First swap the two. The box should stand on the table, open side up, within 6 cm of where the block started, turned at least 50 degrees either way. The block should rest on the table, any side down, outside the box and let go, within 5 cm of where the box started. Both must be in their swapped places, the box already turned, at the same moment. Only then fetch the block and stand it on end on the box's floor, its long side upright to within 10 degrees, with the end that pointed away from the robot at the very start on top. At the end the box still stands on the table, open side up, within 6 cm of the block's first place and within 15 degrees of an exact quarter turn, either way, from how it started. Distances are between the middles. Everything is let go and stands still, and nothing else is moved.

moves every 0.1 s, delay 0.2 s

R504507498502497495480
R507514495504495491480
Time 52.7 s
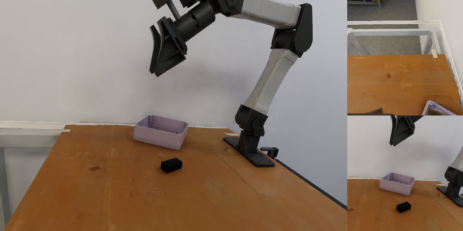C515 R487512383428567479473501596074

R512524493506491485491
R517535491508489479510
R522542489510487474500
R526543489510486473500
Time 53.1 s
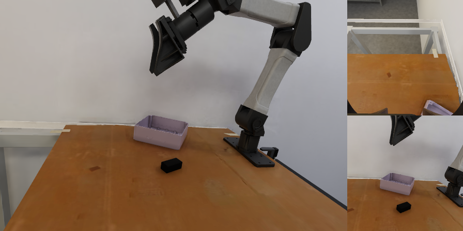C515 R487512382431570479471500596055

R527540490510486474500
R528538492511486475500
R527537492511486475500
R527537492512486475500
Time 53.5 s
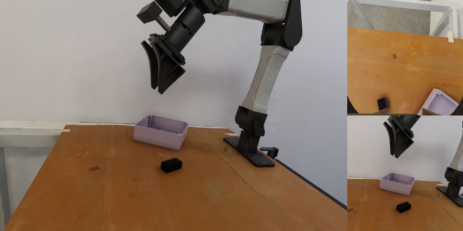C515 R491523379450584479460499592054

R527536493513486475500
R527536494513486476500
R527537494514487477500
R526538496514488478500
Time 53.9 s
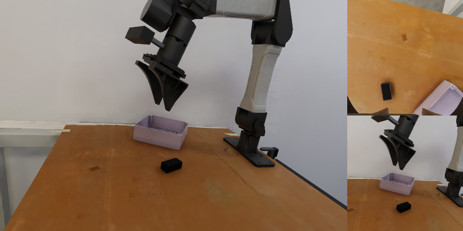C515 R497533374474595485447499585054

R521529499511491483500
R517526501509493487500
R513522503507495491500
R512523502507496493500
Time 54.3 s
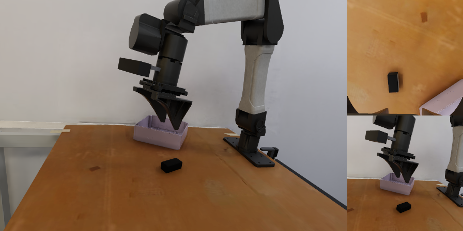C515 R502542372490599492439501579054

R513526502507496492500
R513526503507497492500
R511524503506497493500
R509522504505497494500
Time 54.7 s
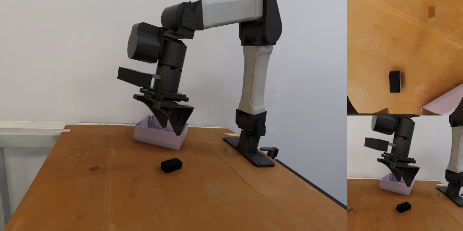C515 R503545371494600495436500577054

R509521504505498494500
R510522503505498494500
R510521503505497494500
R510519504505498494500
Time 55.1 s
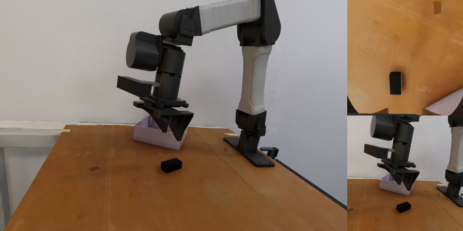C515 R504548371496600496436500576054

R509515504504498495500
R508513505504499495500
R509513505504499495500
R509512506504499495500
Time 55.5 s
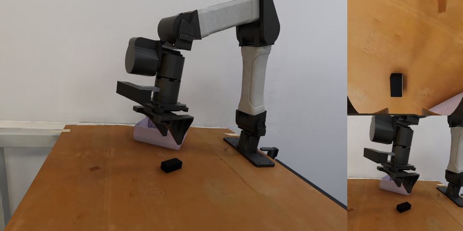C515 R504550370497600497435500576054

R509512506504499495500
R508511505504499495500
R505507503503499497500
R503502502
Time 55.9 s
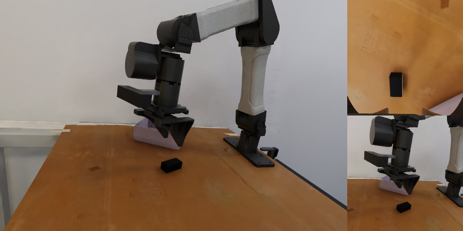C515 R505552371499600499435500576054

R502499501
R501499501
R501498501
hold
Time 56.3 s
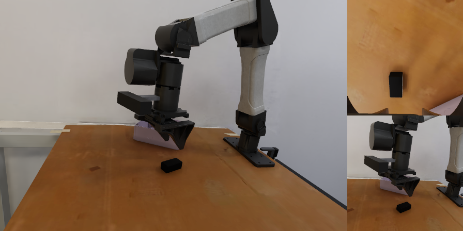C515 R506554371501600501434500575054

hold
hold
hold
hold
R500505490
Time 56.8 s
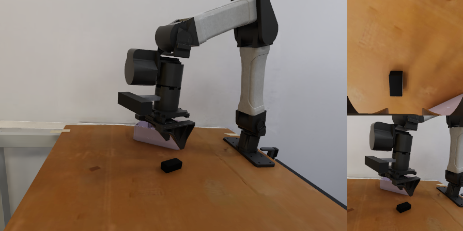C515 R507554372501600501434500575054

R501511481499502500500
R500524479
R498534482499504500500
R496530489499505501500
R496527493499504501500
R495524493498504502500
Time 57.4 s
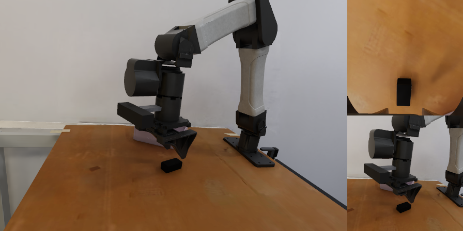C515 R508559368503600502433500574054

R494519493498503502500
R496514494498503502500
R496508495498502502500
R497505495498502501500
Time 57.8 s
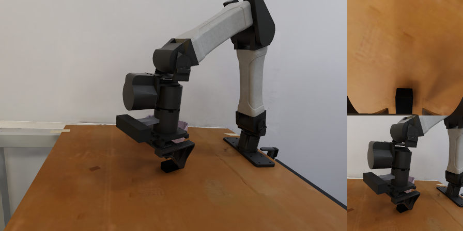C515 R508565367502600502434500575054

R497504496
R497503496
R498503496
R499503497500502500460
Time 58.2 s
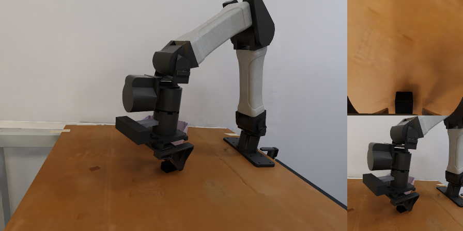C515 R507566367501600502434500575054

R499502498500501500460
R500501499500501500460
R499499499500500500478
R499499499500500500479
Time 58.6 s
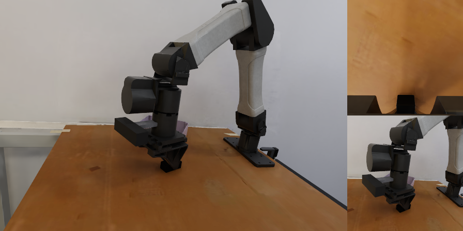C515 R507567366501600501436500576022

R499499499500500500479
R499499499500500500479
R499485499
R499470500
R500472500
R502479501
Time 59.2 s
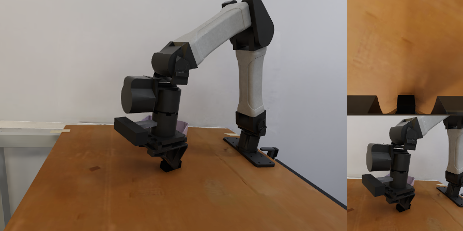C515 R506565366501600502436500577022

R505487503
R505488503
R502489502
R501489501
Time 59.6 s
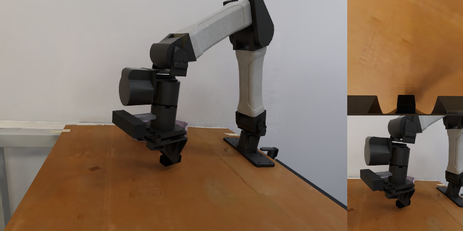C515 R506562366502600502436500577022

R500490500
R499492500
R499496500
hold
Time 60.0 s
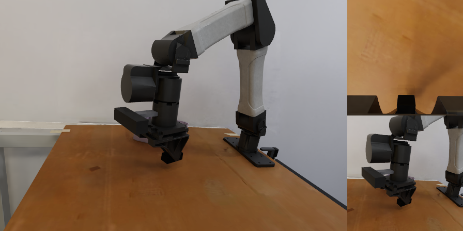C515 R507560366502600502436500577022

hold
hold
R485499504500503500490
R471498509500506500490
R470500509500506500490
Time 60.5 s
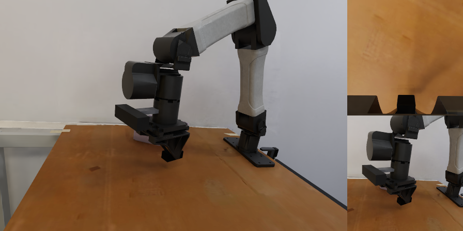C515 R507559366501600502436500577022

R467506515501508498490
R470510519503507495490
R467510518503507495490
R463509519502508496490
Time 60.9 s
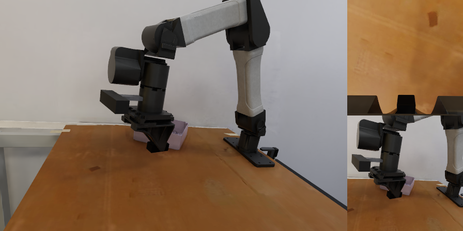C515 R496556367497600499442499582022

R463509520502509495490
R465509520502508495490
R471523518502507494490
R479536517502506493490
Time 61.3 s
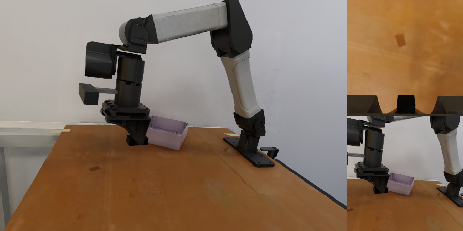C515 R482555371496600499451499587022

R490538513503504493490
R498537509502502493490
R500531505501501496490
R499524503
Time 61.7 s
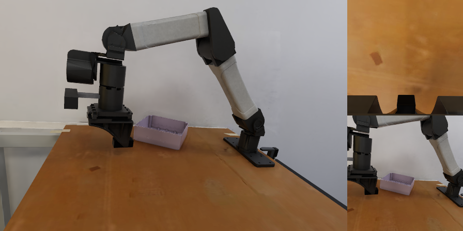C515 R474561375499600500456499590022

R500522504
R503520505501501496531
R504520505501501496531
R504519505501501496530
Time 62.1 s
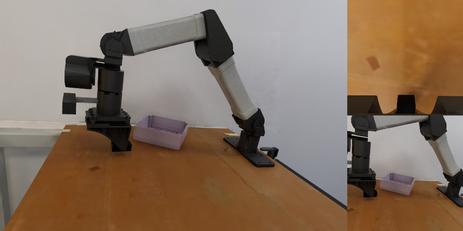C515 R473563375498600500456499590022

R505519505501500496509
R504517505501500496500
R503513504501500497500
R501506502
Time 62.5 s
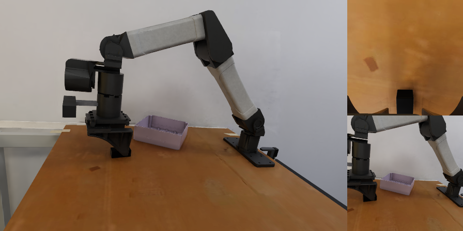C515 R473565375499600500457499590053

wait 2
R500481500
R500462500
R500441505500497500500
R499425509500495501500
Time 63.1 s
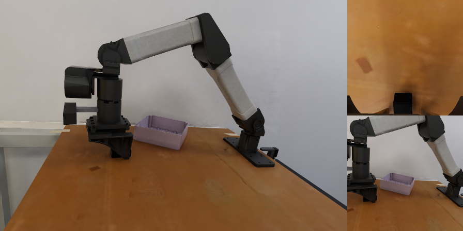C515 R474567376502600501457500590052

R506440524500488500488
R514460538501481498488
R518478535501483496500
R516484537501480498505
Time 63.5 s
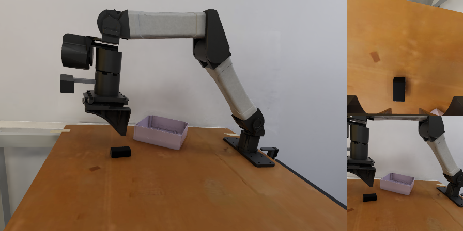C515 R471552379498600500452499588039

R509484536499476501500
R506482526499479503500
R500480530498478506500
R498482533498476507500
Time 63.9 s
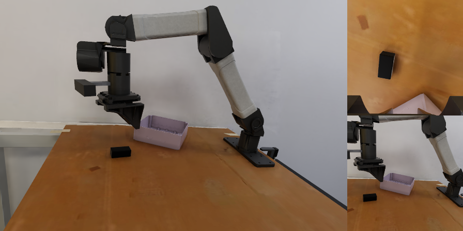C515 R477552391507600502438503579040

R500483527498479506500
R499484531498478506500
R498484534498475506500
R499485526499479506500
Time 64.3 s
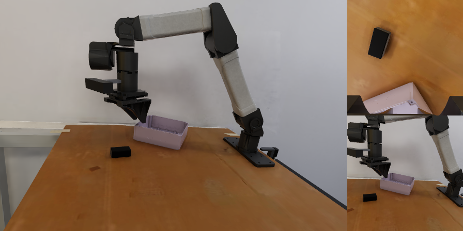C515 R479551401507600501425504566040

R499484528499479506500
R497484525499479506500
R498485525499479506500
R498484519499485506500
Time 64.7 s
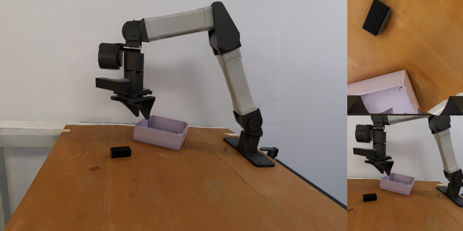C515 R480551411506600501414505551040

R498486516500486506500
R497486512500487506500
R498487511500488505500
R498487511500490505500
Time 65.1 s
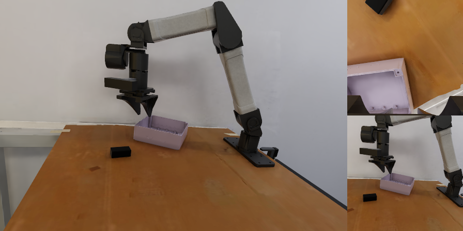C515 R480551418506600500408505539040

R498487511500492505500
R498486509500492505500
R498486509500492505500
R498486508500493505500
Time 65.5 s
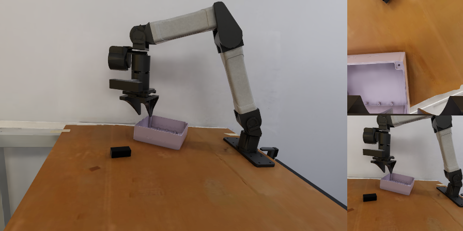C515 R480552422506600500405506531040

R499485506500494505500
R498485503500496505500
R498484501500497506500
R498484499500498506500
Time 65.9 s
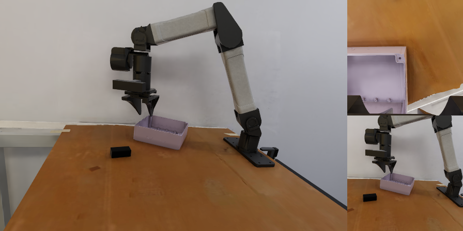C515 R481553424506600500404506526040

R498484499500498505500
R498484499500499505500
R498486499500499504500
R499491499
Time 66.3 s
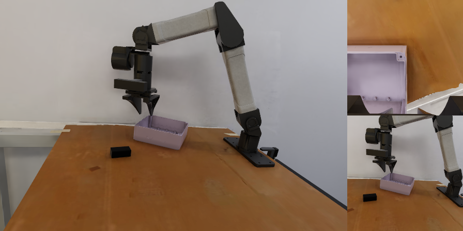C515 R480552425504600500403504525040

R500496499
hold
hold
hold
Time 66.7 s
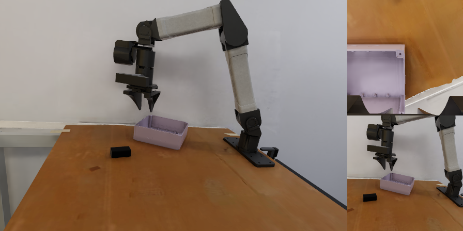C515 R480549424501600500403501524040

R499508493
R497515486
R497527486
R498538488
R499535493
R498533497
R496531498
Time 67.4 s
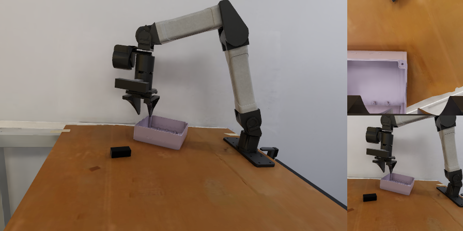C515 R481554421501600500403501522040

R497527498
R499522498
R499517498
R501514498501502498460
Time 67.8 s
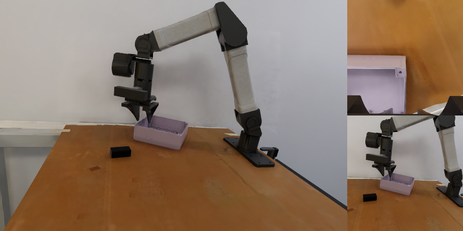C515 R480558421500600500403500523040

R502514498500502498460
R503514498500502497474
R503513498501501497496
R502512498
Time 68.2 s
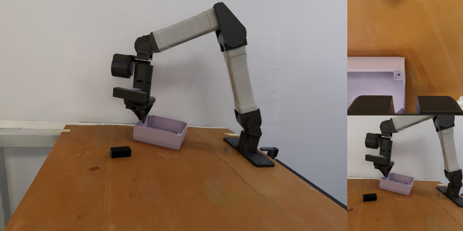C515 R479559421499600500403499523003

R502512498
R502512498
R502498498
R502484498
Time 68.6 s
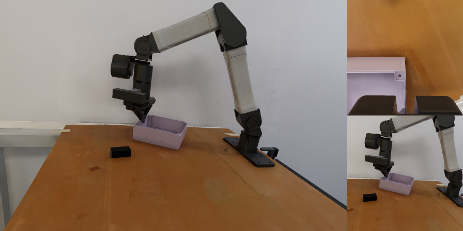C515 R479559421499600502403499524001

R502484498
R502485498
R502485499
R500486499
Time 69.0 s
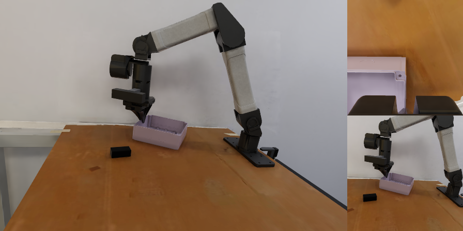C515 R479559421501600501403501524001

R500486500
R499486500
R499488500
R500491500
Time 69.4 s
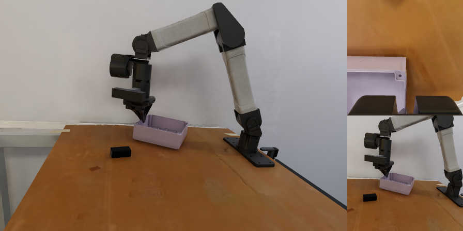C515 R479558421502600501403502524001

R501493500
R501495500
R499495500
R498495500
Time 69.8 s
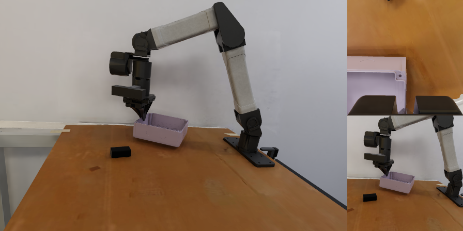C515 R480557421503600501403503524001

R498495500
R498495500
R498496500
R498498500
hold
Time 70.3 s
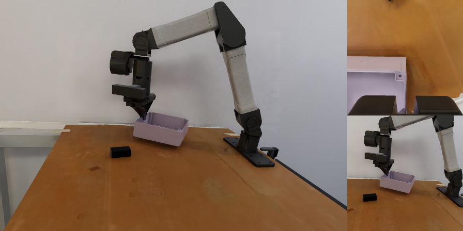C515 R480555421502600501403502524001

hold
hold
R510501489500502500499
R519501477500504500499
R522501475500504500499
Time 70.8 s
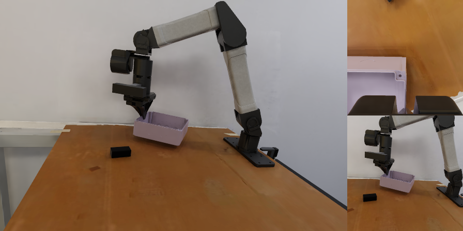C515 R480555421501600501403501524001

R523503477499512499499
R521505483500520499499
R520508485500526498499
R521508485500528498499
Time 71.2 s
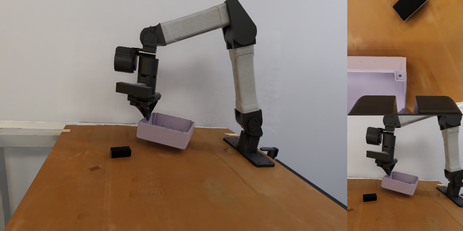C515 R484553413500600500404500527001

R520507483500529499499
R521506483500530499499
R521505483500530499499
R520505483500531499499
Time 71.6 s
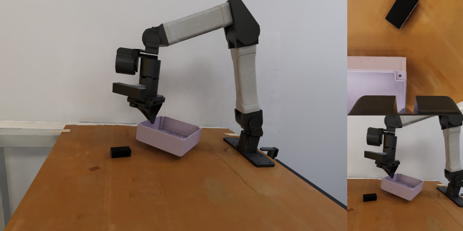C515 R490554407500600500415500553001

R520506483500531499499
R520506483500531498499
R520507482500530498499
R520506482500530499499
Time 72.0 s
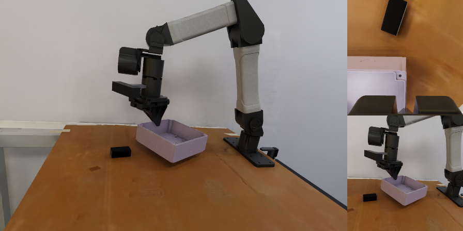C515 R494554403500600500430500571001

R521506482500530499499
R520506482500531499499
R518506482500531499499
R517507482500531499499
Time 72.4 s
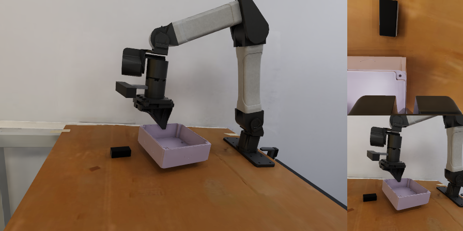C515 R499554397501600500451500587001

R518507482500530499499
R518506482500530499499
R517506482500530499499
R516506481500531499499
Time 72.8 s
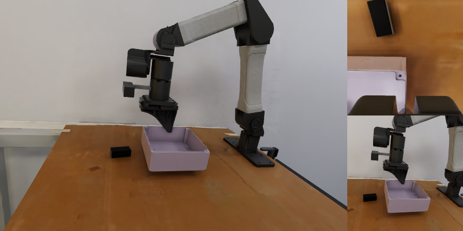C515 R503554392501600501477500597001

R516506481500531499499
R516507481500530499499
R513517485500525500499
R509527489500520500499
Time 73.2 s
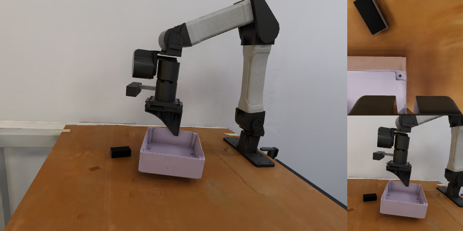C515 R508553386502600501503499600001

R504530494500513500499
R500528496500508500499
R496520497500505501499
R497517498500503501499
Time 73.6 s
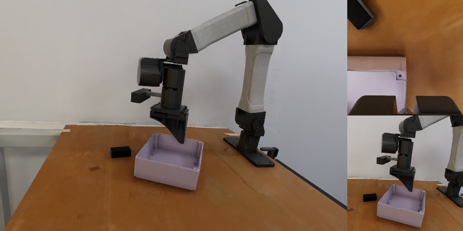C515 R512558384502600501520499598001

R499515499500502499533
R501515499501502499533
R501514500501502498527
R503514500501502498505
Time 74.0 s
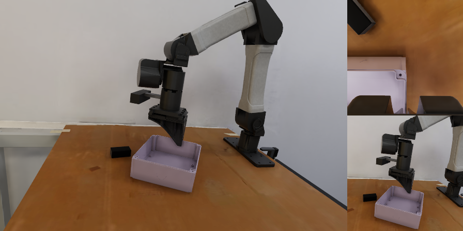C515 R511559383500600500522500598018

R504512501501501497500
R504510501501500497500
R502505501
hold
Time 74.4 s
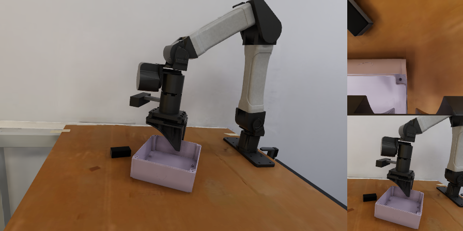C515 R511562383501600501523499597033

hold
R501482501
R501465501
R491450499500496500500
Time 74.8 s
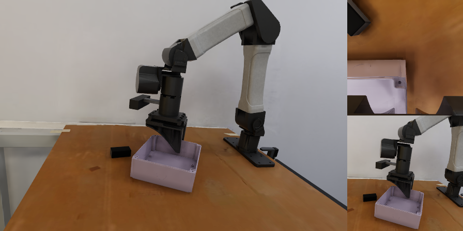C515 R511562383501600501523499597033

R479440496499491502500
R469454494499484502521
R467476495501478499521
R483496498502481495511
